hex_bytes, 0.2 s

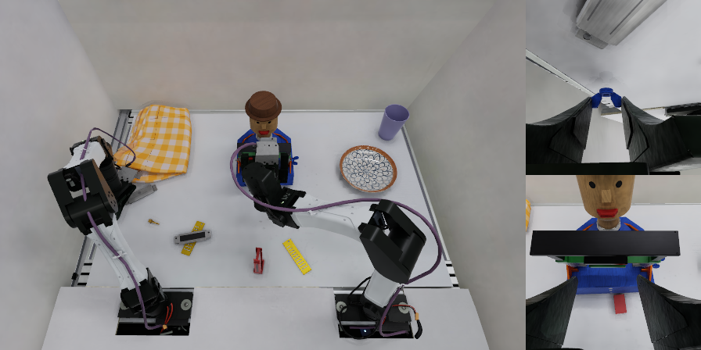R -10 747 509, -2 23 97, 100 1 2, 75. L -506 898 417, -6 96 -26, 94 -3 -33, 39. Camera 935, -2 85 53, 100 2 0

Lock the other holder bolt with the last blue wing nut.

800800800800800800349A399016FF75FA4A9C8FFF
